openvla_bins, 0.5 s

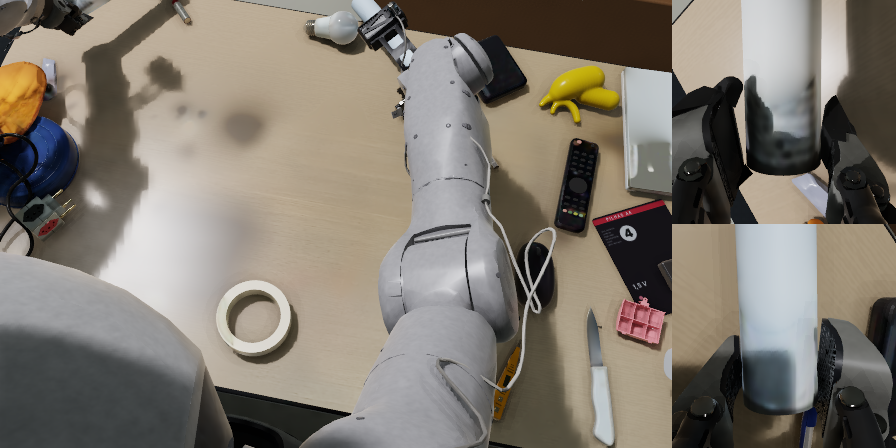R 142 -245 988, 1 -26 96, 79 -59 -17, 38. L -418 -346 962, 8 -26 96, 65 75 15, 38. Camera 846, 3 -40 -92

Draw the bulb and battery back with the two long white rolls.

105 124 131 129 116 98 0 122 137 148 128 133 139 0
